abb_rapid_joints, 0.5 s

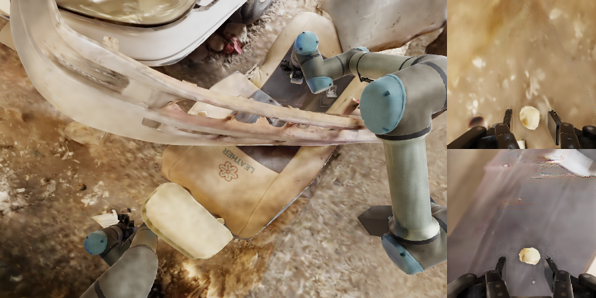R joints 77 -31 88 -151 -98 32, 700 -397 187, 4 -15 -99, 71 70 -8, 50. L joints 102 -16 93 -167 -98 -50, 566 551 27, 3 -14 -99, -89 45 -9, 46. Camera 407 172 1433, 15 -10 -98, -57 -82 0
T_ROB_R: MoveAbsJ [76.8,-31.2,87.6,-150.7,-98.5,32.2], vmax, fine, tool0;
T_ROB_R: g_MoveTo 49.9;
T_ROB_L: MoveAbsJ [102.0,-16.4,92.6,-167.1,-98.4,-50.2], vmax, fine, tool0;
T_ROB_L: g_MoveTo 46.1;

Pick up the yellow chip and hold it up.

T_ROB_R: MoveAbsJ [77.1,-40.5,89.7,-143.7,-98.5,32.5], vmax, fine, tool0;
T_ROB_R: g_MoveTo 49.6;
T_ROB_L: MoveAbsJ [102.0,-16.0,92.3,-167.2,-98.3,-50.3], vmax, fine, tool0;
T_ROB_L: g_MoveTo 4.6;
